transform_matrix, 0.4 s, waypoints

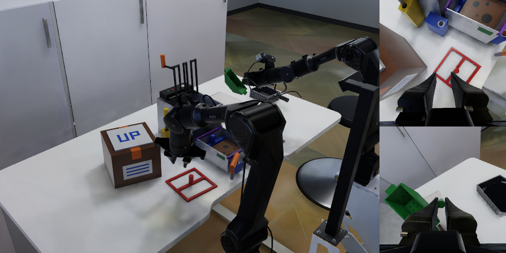R 492 -303 133, 89 -5 -45, -26 -88 -41, 14. L 320 196 93, 31 -27 -91, -85 -51 -14, 29. Camera -366 801 762, 63 -58 -52, -68 -73 0
right matrix: 0.377 -0.259 0.890 0.492 -0.481 -0.875 -0.051 -0.303 0.792 -0.409 -0.454 0.133; gripper: 0.014
left matrix: 0.423 -0.852 0.310 0.320 -0.819 -0.505 -0.271 0.196 0.387 -0.139 -0.911 0.093; gripper: 0.029

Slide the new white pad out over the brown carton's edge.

right matrix: 0.589 -0.305 0.748 0.432 -0.348 -0.932 -0.105 -0.333 0.729 -0.199 -0.655 0.126; gripper: 0.000
left matrix: 0.175 -0.898 0.403 0.354 -0.934 -0.281 -0.219 0.215 0.310 -0.338 -0.888 0.134; gripper: 0.050
